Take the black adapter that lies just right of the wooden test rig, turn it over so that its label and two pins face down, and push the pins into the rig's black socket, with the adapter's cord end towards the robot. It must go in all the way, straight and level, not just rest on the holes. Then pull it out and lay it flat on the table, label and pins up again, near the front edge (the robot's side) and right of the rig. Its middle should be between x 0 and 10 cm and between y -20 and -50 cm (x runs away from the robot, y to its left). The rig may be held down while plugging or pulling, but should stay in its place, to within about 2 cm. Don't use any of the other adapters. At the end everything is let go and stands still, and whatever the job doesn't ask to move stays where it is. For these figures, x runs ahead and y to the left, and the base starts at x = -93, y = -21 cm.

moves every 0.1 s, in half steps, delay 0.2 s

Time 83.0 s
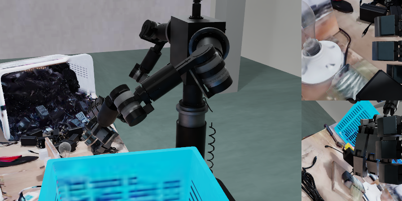C521 R447682666542540419588502547039e491661766 L430705615441574468453501588034e475605528 E500547

L502504500
hold
hold
hold
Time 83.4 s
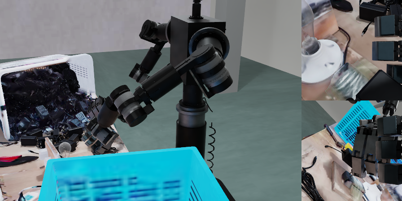C521 R447682666542540419588502547039e491661766 L430706615441574468453501589034e475606529 E500547

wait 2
L498504500
L500506500
L500506500
L500506500
L500506500
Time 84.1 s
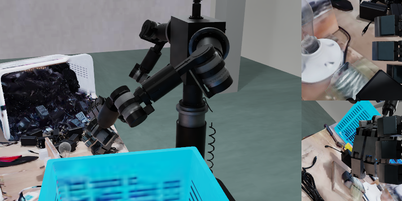C521 R447682666542540419588502547039e491661766 L430707615441574468453501588034e475607529 E500547

L500504500
L500504500
L502504500
L502504500
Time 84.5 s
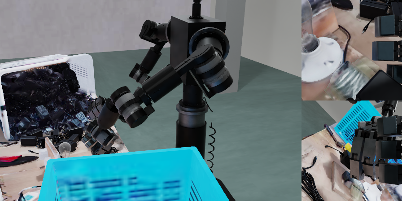C521 R447682666542540419588502547039e491661766 L430708615441574468453501588034e475608530 E500547

L500504500
hold
L500504500
L500504500
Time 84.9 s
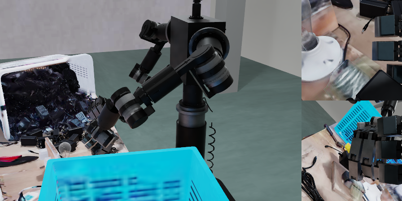C521 R447682666542540419588502547039e491661766 L430709615441574468453501588034e476608530 E500547

L500504500
L500504500
L500504500
hold
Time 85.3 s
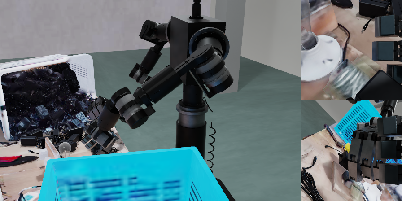C521 R447682666542540419588502547039e491661766 L430709615441574469453500588034e476609530 E500547

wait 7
R502498502 L500496500
R501494504 L500492500
R500486510 L498490498
R499478516 L500488498
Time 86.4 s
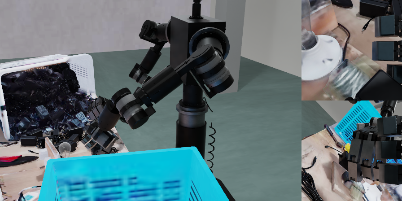C521 R447682666543540419588502547039e491661767 L430709615441575469453500588034e476609530 E500547

R498478518 L500488500
R498478518 L498488500
R500478518 L498488500
R499482514 L498490500
